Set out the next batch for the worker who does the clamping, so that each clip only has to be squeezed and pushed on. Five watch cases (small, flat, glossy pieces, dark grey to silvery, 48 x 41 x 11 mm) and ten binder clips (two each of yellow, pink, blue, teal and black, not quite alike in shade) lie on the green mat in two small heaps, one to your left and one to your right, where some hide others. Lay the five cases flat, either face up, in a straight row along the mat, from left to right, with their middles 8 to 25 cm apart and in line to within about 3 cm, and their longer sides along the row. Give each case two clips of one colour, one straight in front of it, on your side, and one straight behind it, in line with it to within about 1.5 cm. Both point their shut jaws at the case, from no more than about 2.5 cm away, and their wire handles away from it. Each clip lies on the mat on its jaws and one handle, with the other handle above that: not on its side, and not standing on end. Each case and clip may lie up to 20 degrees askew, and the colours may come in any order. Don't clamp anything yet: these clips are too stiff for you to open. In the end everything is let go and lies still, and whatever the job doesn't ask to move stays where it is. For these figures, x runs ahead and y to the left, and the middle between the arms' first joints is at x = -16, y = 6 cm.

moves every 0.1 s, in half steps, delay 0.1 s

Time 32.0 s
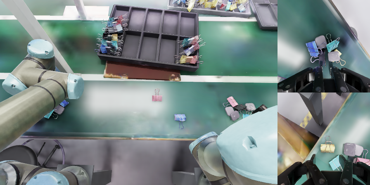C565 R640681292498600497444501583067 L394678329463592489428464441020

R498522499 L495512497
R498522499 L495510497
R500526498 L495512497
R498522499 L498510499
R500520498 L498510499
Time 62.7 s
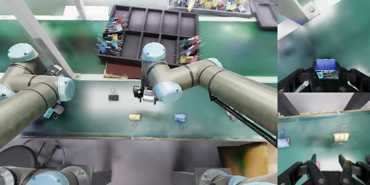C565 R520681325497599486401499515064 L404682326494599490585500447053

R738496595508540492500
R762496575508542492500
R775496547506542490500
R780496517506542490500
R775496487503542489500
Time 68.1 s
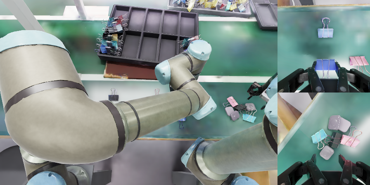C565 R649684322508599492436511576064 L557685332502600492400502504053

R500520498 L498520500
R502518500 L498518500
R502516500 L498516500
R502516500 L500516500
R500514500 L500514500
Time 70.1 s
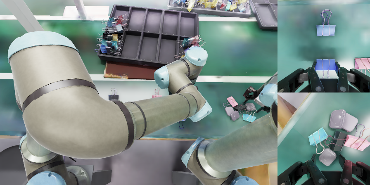C565 R650693321508599492436511576064 L557693332502600492400502504053

R500506500 L500506500
R500506500 L500506500
R500506500 L498508500
L498506500
L498504500
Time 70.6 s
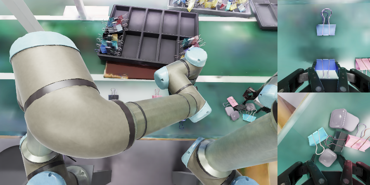C565 R650694321508599492436511576064 L557694332502600492400502504053

hold
hold
R500500500500498500460 L500502500500500502514
R500500500498498500460 L500500500500500502513
R500500500498500500460 L500500500500500500513
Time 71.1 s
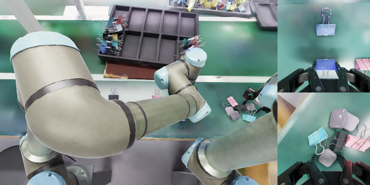C565 R650695321508599492435511575050 L557694332501600492400501504058

R500500500500500500460 L502498500500500500508
R500500500500500500460
R500500500500500500460
hold
hold
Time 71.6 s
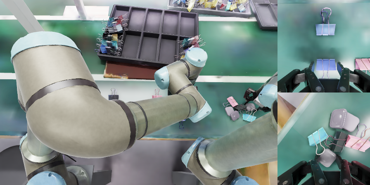C565 R650695321508599492436511576050 L557694332501600492400501504065

hold
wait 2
R500488500 L500498500
R500476500 L500496500
R500470502 L500494500
R503468503 L500494500
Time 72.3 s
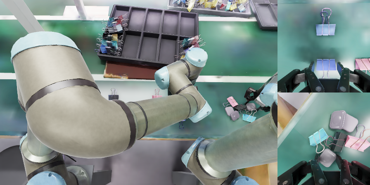C565 R649692320507599491436512576050 L557694332501600492400501504065

R500468502 L500492500
R500470502 L500494500
R500472502 L500494500
R502472501 L500494500
R502468501 L500492502
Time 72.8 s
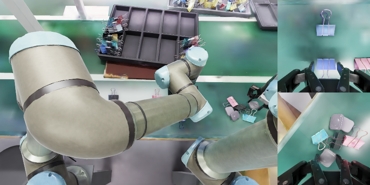C565 R649686320507599491436512576050 L557693332501600492400501504065

R500478502 L500494502
R502478501 L500490502
R500476502 L499484502
R502468501 L499476502
R500470502 L499472502
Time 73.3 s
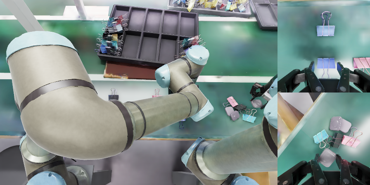C565 R649681320507599491436512576049 L557690332501600492400501504065

R500470502 L499472502
R500470502 L499472504
R502470501 L499472504
R502470501 L499470502
R500480502 L498480500
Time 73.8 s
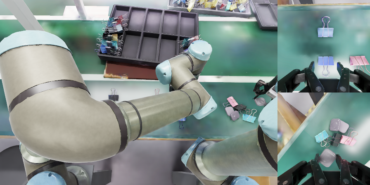C565 R649675321507599491436512576049 L557685333501600492400501504065

R500490500 L499490502
R500498500
hold
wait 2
L485500508500498500500
L454494530500492498500
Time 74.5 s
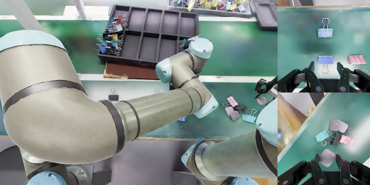C565 R650673321508599491436512576047 L557683333501600492400501504065

R500500500500500500460 L401488560501482496500
R500500500500500500463 L346480584503474495500
R500500500500500500471 L295476594505466495500
R500500500500500500479 L249474593505460495500
R500500500500500500495 L212474578506454492500
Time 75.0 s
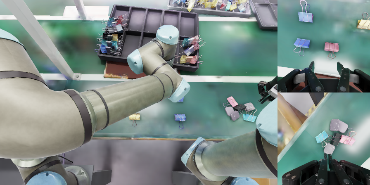C565 R650673321508599491436512576000 L521679351506600495402505483065

L187478549506450492500
L295486520505468495500
L289490497505466497500
L266494470507462496500
L289496470506464499500
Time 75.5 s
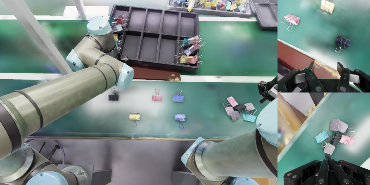C565 R650673321508599491436512576000 L471676356510600501410509457065

L304500448508466498500
L297504421508462498500
L234510375510448498500
L276512360510450498500
L315518354508454500500
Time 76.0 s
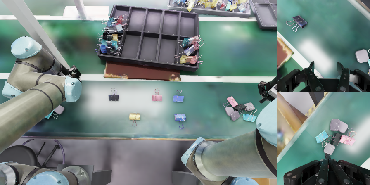C565 R650673321508599491436512576000 L419676338509599511429514431065

L356518361508460500500
L394520380506468500500
L427516407504476501500
L459510442502486501500
L484504475
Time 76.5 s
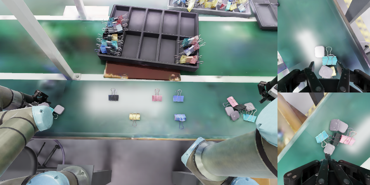C565 R650673321508599491436512576000 L391680312505598518450518415065

L496502493
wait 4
R496500507500496500500
R480500526500484500500
R453500553500466502500
R423500581501446504500
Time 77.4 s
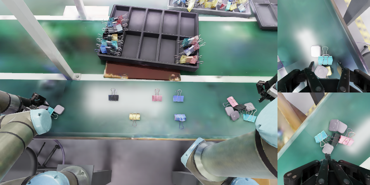C565 R646673324508599492429511570000 L389680309504598518452518414065

R392500603501430506500
R360500617500416506500
R327502625500404508500
R293504622500394508500
R260506611500386508500
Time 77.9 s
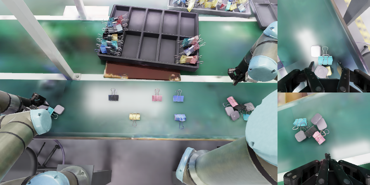C565 R613673350506600497401506511000 L389680309504598518452518414065

R230506592500380508500
R206508569500374508500
R192510538500374508500
R297508513499418504500
R294508492499420504500
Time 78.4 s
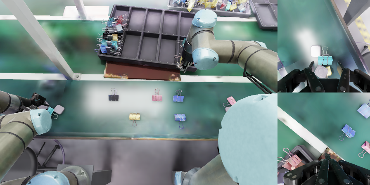C565 R557675364501600501426501433000 L389680309504598518452518414065

R273510468499412504500
R295510471499422504500
R308510451499424504500
R297510431500420506500
R234514391500394506500
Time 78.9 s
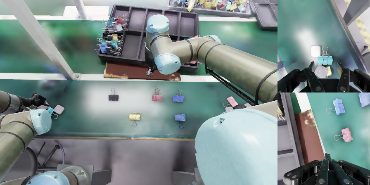C565 R513677357498600500477499403000 L389680309504598518452518414065

R269514382500406506500
R308514383499418504500
R346512394499434504500
R388510415500452502500
R433506445500470502500
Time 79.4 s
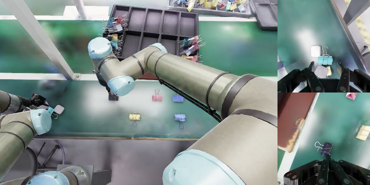C565 R465679330494600496545499411000 L389680309504598518452518414065

R471504476500486502500
R491502496
R498500500
hold
hold
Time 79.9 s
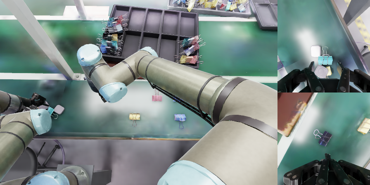C565 R461680327494600496550500413000 L389680309504598518452518414065

hold
R458518490497494505500
R383550467491482515500
R351564457488478519500
R401544467491484513500
R470514489497496503500
hold
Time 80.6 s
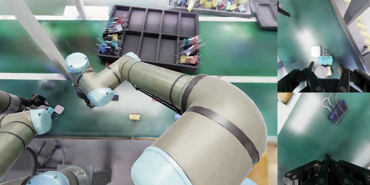C565 R442688321486598490559500419000 L389680309504598518452518414065

hold
hold
hold
L500510502
L501520504
L501524504
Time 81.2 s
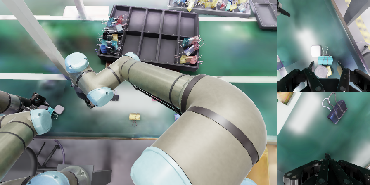C565 R442688321486598490559500419000 L389681310504598519452518414065

L501522504
L500520502500500498500
L500520502
L500518502
L500516502
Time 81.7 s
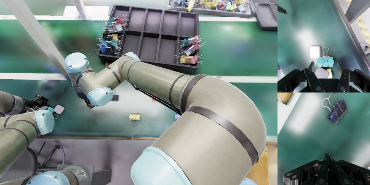C565 R442688321486598490559500419000 L389686310505598519452519414065

L500514502
L500514502
L500512502
L502512501
L502510501
